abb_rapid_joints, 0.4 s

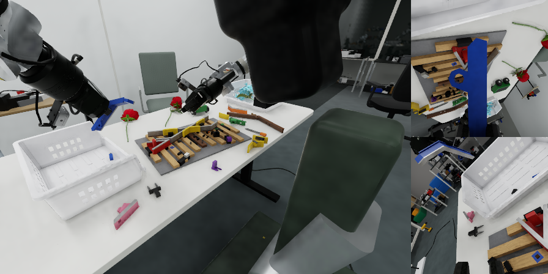R joints -53 -39 72 -72 21 -41 7, 278 53 181, -7 96 -25, 76 -12 -64, 20. L joints 15 87 -1 -102 140 41 38, 281 347 259, 31 -61 -73, 93 3 37, 15. Camera -295 509 447, 62 -62 -48, -70 -71 0
T_ROB_R: MoveAbsJ [-53.5,-38.9,71.6,-71.9,20.7,-40.7,6.8], vmax, fine, tool0;
T_ROB_R: g_MoveTo 19.6;
T_ROB_L: MoveAbsJ [14.6,87.4,-1.5,-102.4,139.8,40.8,38.0], vmax, fine, tool0;
T_ROB_L: g_MoveTo 14.9;

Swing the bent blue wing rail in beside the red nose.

T_ROB_R: MoveAbsJ [-53.4,-38.9,71.8,-72.0,20.1,-41.2,7.6], vmax, fine, tool0;
T_ROB_L: MoveAbsJ [14.7,87.0,-1.3,-102.5,141.6,41.7,36.3], vmax, fine, tool0;
T_ROB_L: g_MoveTo 0.0;
